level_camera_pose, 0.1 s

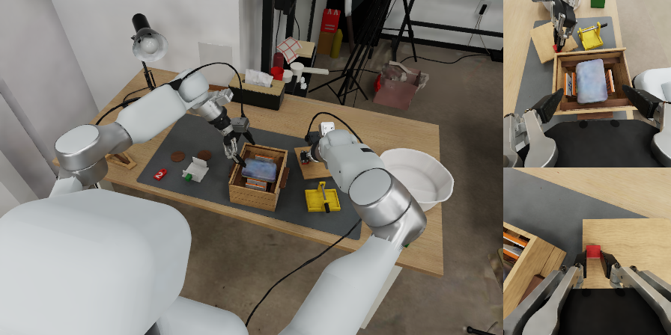R 197 908 826, -12 83 54, 99 3 16, 26. L -2 825 768, 55 82 -16, -27 -1 -96, 100. Camera 968, 0 75 66, 100 0 0
R549727456488583554599503516026 L499706442555582484473499404100

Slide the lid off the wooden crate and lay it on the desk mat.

R549735456489583554599503516000
